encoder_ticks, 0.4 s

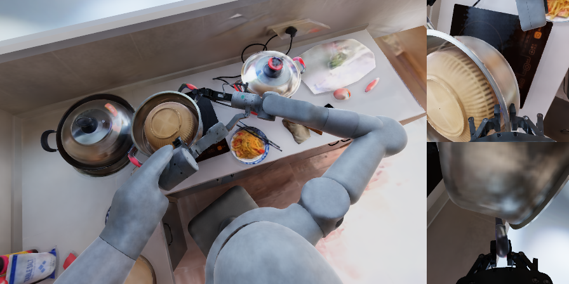R joints 66 81 -70 -118 -26 -1 10, 525 -185 303, 82 53 -20, -5 42 90, 13. L joints -144 18 118 -109 -97 48 -16, 386 -32 283, 39 -26 -88, -92 -3 -40, 13. Camera 176 13 931, 25 -19 -95, -61 -79 0
2794,2974,1257,707,1753,2036,2167,13,406,2255,3396,811,939,2595,1861,13

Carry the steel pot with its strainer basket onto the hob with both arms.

2768,2992,1236,708,1739,2065,2138,0,445,2234,3409,831,979,2556,1859,0
